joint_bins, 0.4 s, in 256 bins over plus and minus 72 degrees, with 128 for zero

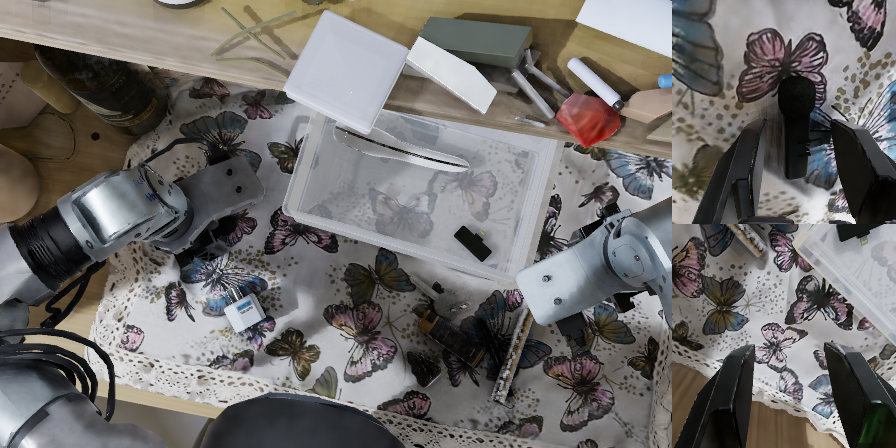R joints -131 -79 128 -5 21 -12 66, 265 -205 131, -1 0 -100, 81 58 -1, 37. L joints -63 71 -53 -14 -67 76 -18, 226 171 17, 0 -22 -97, -75 -65 15, 37. Camera 148 12 832, 15 3 -99, 22 -98 0

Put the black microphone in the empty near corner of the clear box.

128 128 128 128 128 128 128 119 123 130 120 130 123 124 131 0
